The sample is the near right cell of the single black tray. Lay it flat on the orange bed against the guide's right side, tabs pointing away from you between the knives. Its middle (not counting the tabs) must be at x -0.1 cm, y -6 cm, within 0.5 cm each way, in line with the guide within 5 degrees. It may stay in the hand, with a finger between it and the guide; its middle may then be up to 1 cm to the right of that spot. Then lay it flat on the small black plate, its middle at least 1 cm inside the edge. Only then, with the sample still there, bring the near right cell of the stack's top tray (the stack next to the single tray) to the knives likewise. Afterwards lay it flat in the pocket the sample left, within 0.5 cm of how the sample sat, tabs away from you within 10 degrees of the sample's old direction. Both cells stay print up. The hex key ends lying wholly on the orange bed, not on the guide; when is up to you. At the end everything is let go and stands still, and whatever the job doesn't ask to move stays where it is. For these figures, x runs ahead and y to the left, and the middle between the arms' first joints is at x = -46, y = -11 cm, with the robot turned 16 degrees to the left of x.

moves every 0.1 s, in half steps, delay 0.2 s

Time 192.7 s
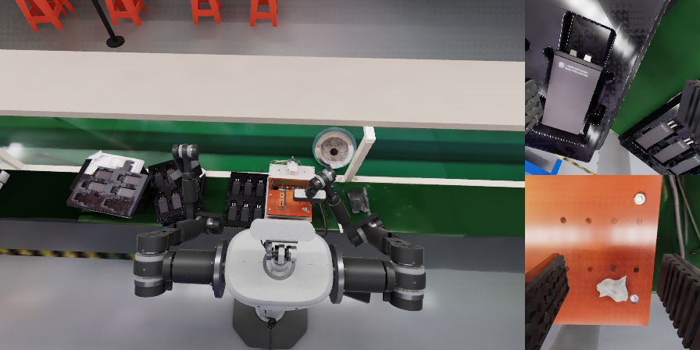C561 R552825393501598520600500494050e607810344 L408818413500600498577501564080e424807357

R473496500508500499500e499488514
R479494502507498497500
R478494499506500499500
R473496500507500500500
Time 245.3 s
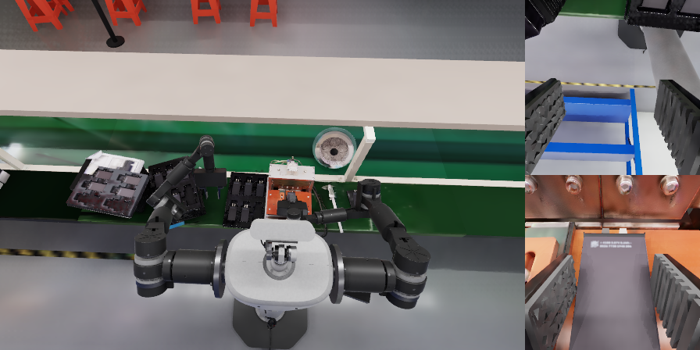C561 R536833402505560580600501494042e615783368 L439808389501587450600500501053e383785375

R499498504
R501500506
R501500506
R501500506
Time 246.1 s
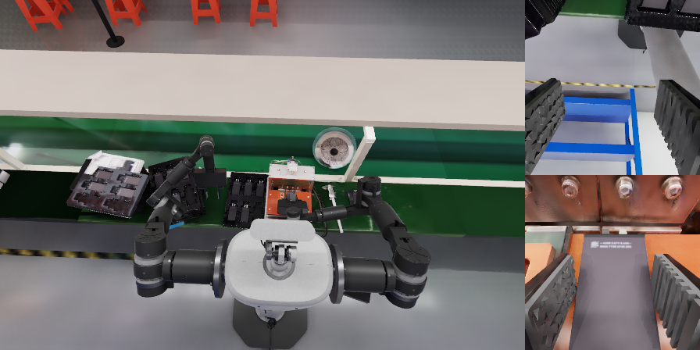C561 R537833404505560580600501493042e615780370 L439808389501587450600500501053e383785375

R500504500
R500504500
R500506500
R500506500
R500500500
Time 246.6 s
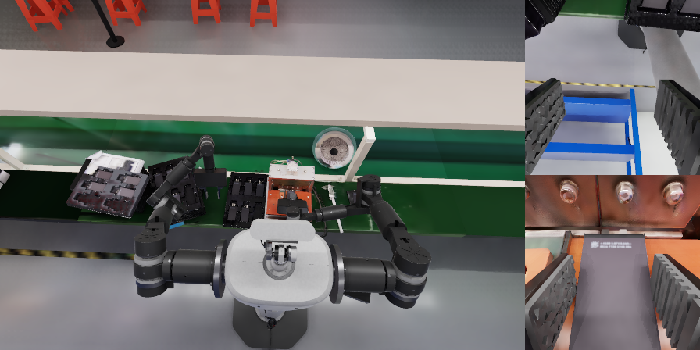C561 R536833404505559580600501494041e615779371 L439808389501587450600500501053e383785375

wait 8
R501496488
R502490480
R502490477
R500490483
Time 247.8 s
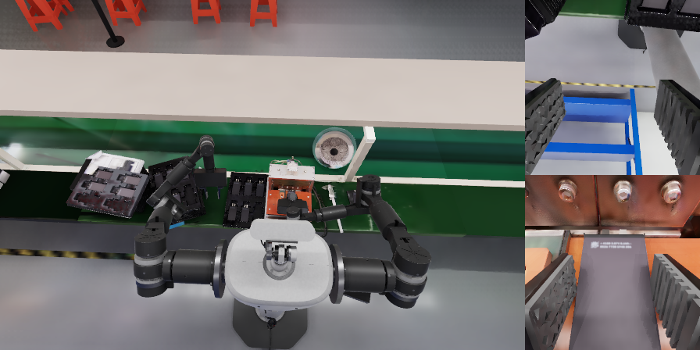C561 R537832403505560580600500493041e614779371 L439808389501587450600500501053e383785375

R498458479
R497424473e480454525
R493446485e483462520
R493478503
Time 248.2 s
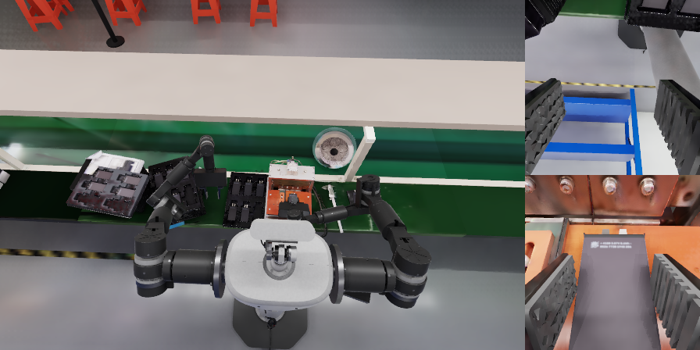C561 R538825397506561579600500493041e613777372 L439808389501587450600500501053e383785375

hold
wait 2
R471502499500498500490e481516491
R405504495499496504490e436558466
R336506487496496509490e381596429
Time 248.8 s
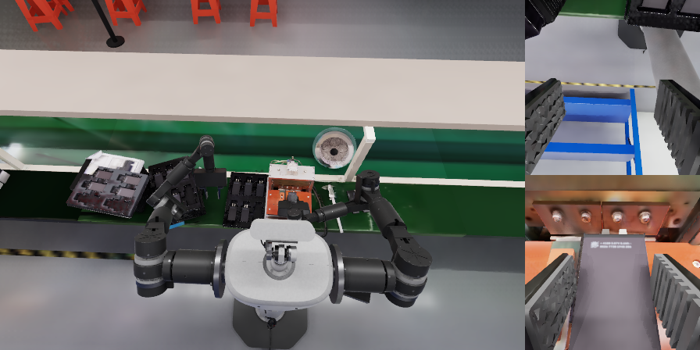C561 R535822397505560580600500494041e606777371 L439808389501587450600500501053e383785375

R313510475488498506490e347612394
R330514465482502501490e340598374
R368518461478504499490e361568379
R420516467484502498490e409536414
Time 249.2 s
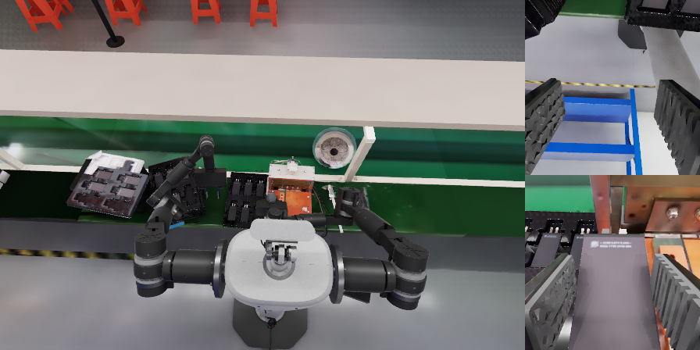C561 R502822396503563578600501496041e586792357 L439808389501587450600500501053e383785375

R467510481493500500490e463514463
R492504494
hold
hold
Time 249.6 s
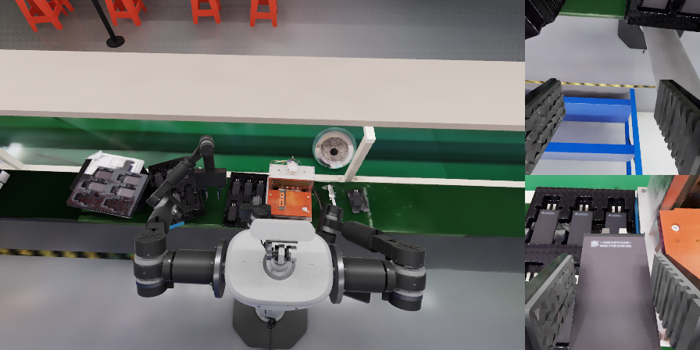C561 R492824392503568573600500495041e572799343 L439808389501587450600500501053e383785375

hold
R499532502503504500490e499512484
R500608500510508500490e504540451
R500664483516506499490e508558421
R505644469512502497490e506550430
R505572476e501522464
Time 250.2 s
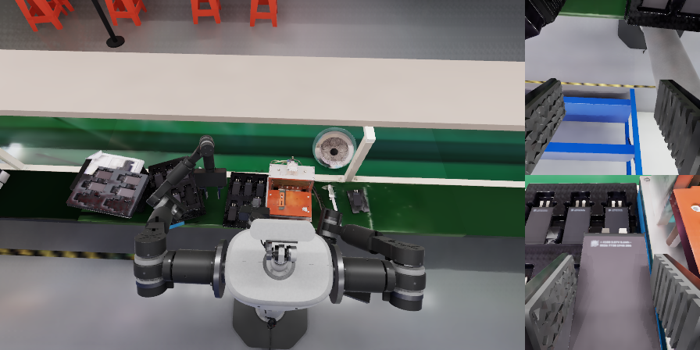C561 R491841393506562579600502491041e572803338 L439808389501587450600500501053e383785375

R501518491
hold
hold
hold
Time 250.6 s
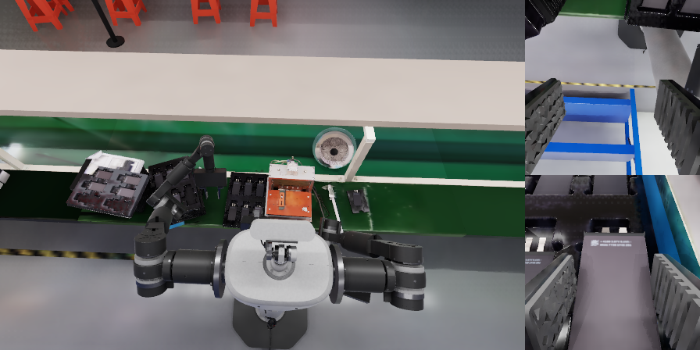C561 R493852389507560579600500491041e573808331 L439808389501587450600500501053e383785375

R498508503e498500499
R497524508e500502497
R498528506500498500490e500502497
R500516503e503502500
R502504501
hold
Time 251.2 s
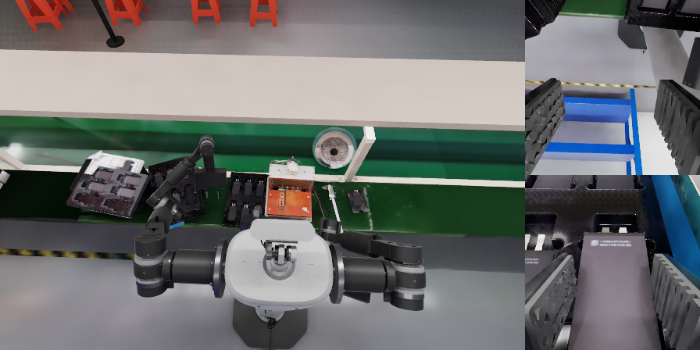C561 R491855391506560580600501492041e573808331 L439808389501587450600500501053e383785375

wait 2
R501500498
R501502496
R502502497
R502502497
R502502497
R501502496500502500490e496508482
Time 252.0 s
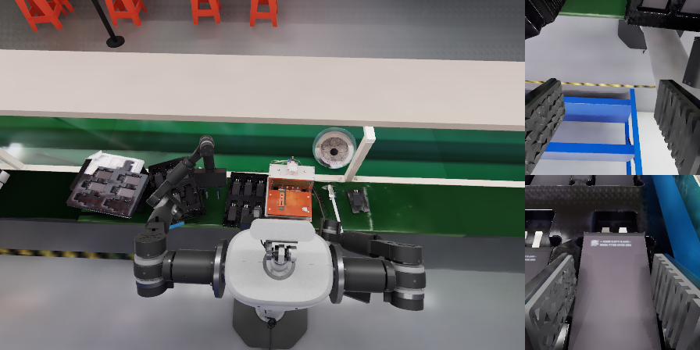C561 R492855391506560580600501492041e573809330 L439808389501587450600500501053e383785375

R500502497e494508481
R501506496
R501506498
R500506500
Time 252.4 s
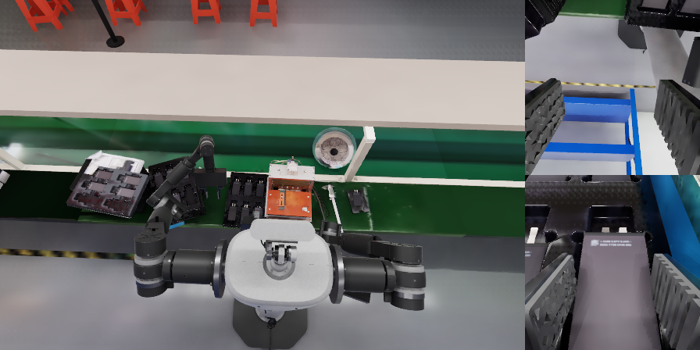C561 R492856390507560580600500491041e573810328 L439808389501587450600500501053e383785375

R500504500
R500504500
R500504500
R500504500e498506486
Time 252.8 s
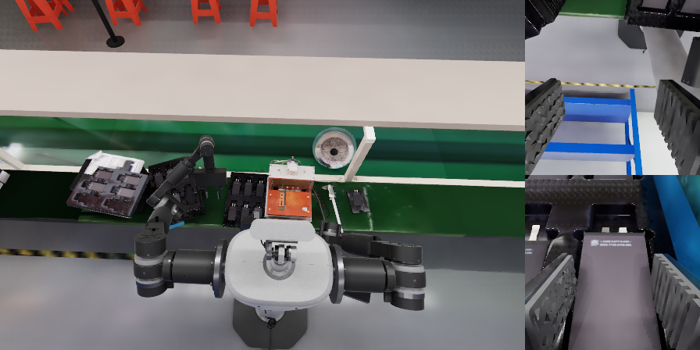C561 R492857390506560580600501491041e573810327 L439808389501587450600500501053e383785375

R500504500e497508483
R501508496
R500506497
R500504500
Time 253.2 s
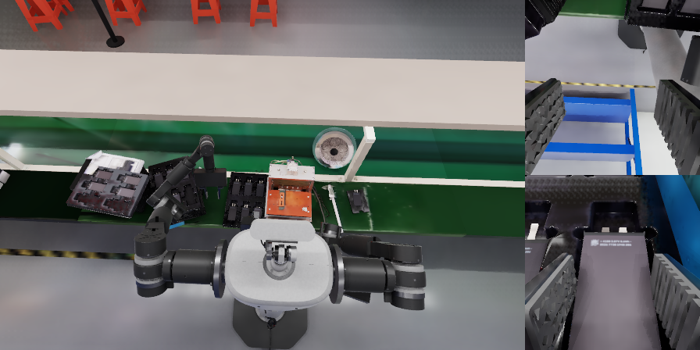C561 R492857390506560580600501491041e573811326 L439808389501587450600500501053e383785375

R500504500
R500504500
R500504500
R501504498
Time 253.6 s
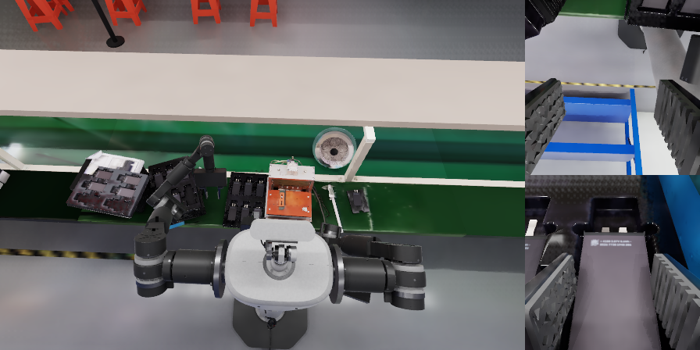C561 R492858390506560580600501491041e573811326 L439808389501587450600500501053e383785375

R500500500
R500500500
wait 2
R500500500500500500514
R500500500500500500508
hold
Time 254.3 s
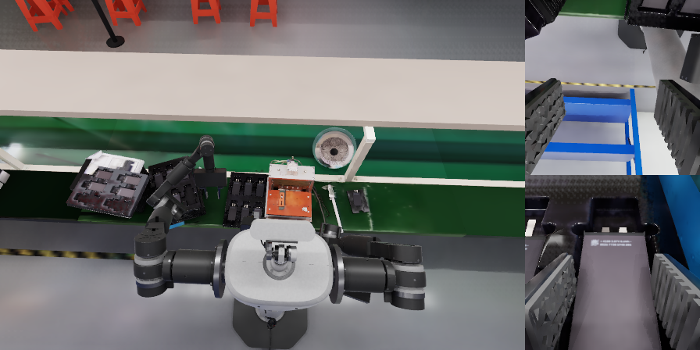C561 R491858390506560580600501492047e573811325 L439808389501587450600500501053e383785375

hold
hold
hold
hold
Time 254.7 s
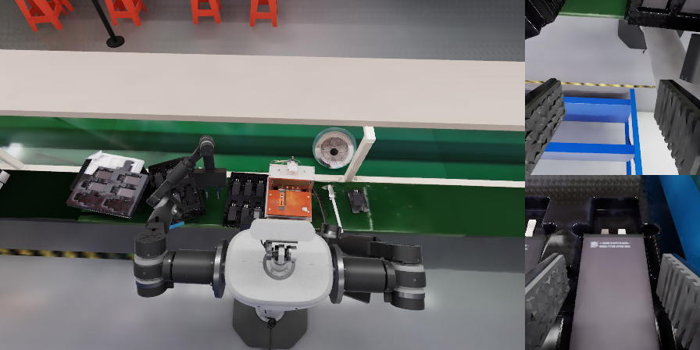C561 R492858390506560580600501491050e573811325 L439808389501587450600500501053e383785375

R499484492
R497468483
R493436490
R491410499
R493394507494498501470
R498390513489496502470
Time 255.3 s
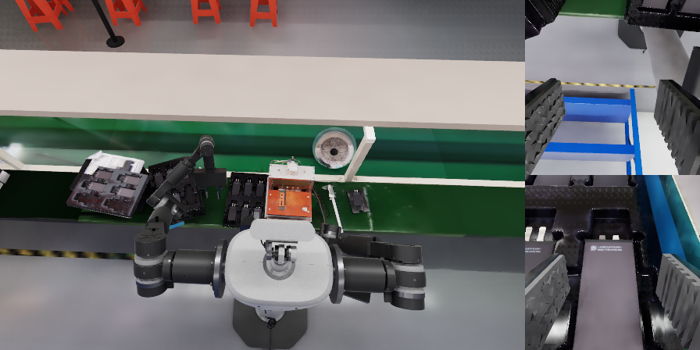C561 R492848387507561579600500491050e572810327 L439808389501587450600500501053e383785375

R504392525485496504485
R508396530483496503500
R504438522492498501500
R499478512
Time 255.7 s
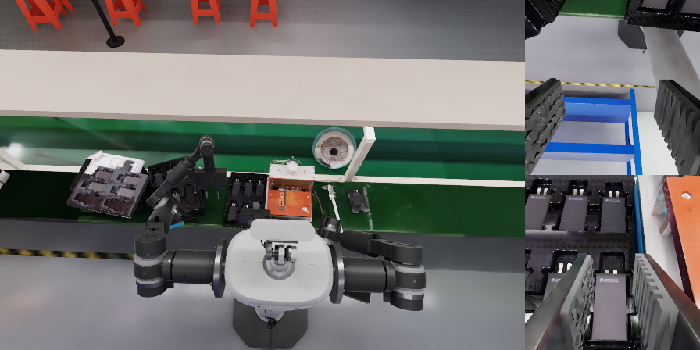C561 R493827391505570572600499495021e570806333 L439808389501587450600500501053e383785375

hold
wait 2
R522502501493500500500e512504504
R574508500475502494500e538512513
R632504499457500491500e567518524
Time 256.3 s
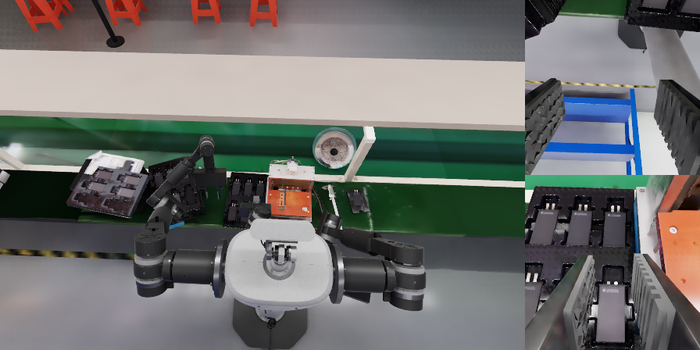C561 R493824392504571570600499495021e572804337 L439808389501587450600500501053e383785375

R666488497451494492500e589518530
R675468494456488495500e595516532
R652460492467486498500e586510528
R600470496484490498500e558504520
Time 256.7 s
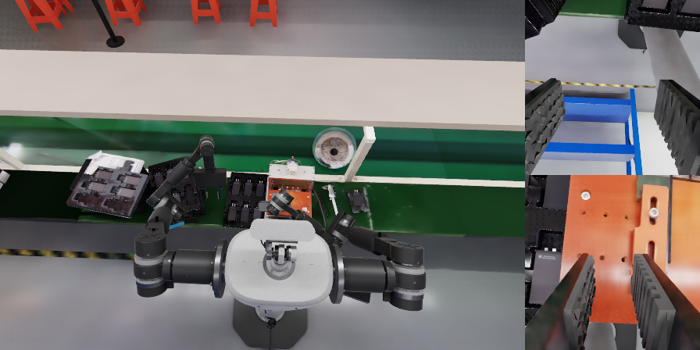C561 R524822389506591542600492504021e584807340 L439808389501587450600500501053e383785375

R543486502e524500508
R510498503
hold
hold
